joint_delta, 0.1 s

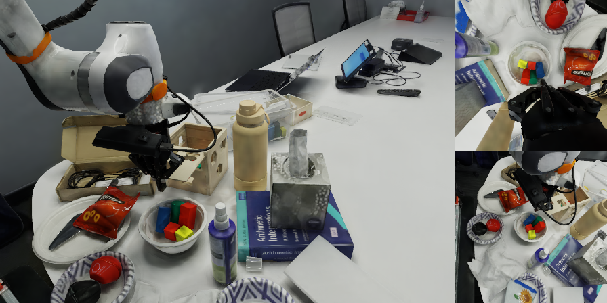R joints 17 -1 2 -152 -3 152 2, 398 131 126, -1 -2 -100, -31 95 -2, 0. Camera 69 -349 558, 65 55 -53, 63 -78 -4

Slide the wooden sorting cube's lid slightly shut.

R498511497511524509471500
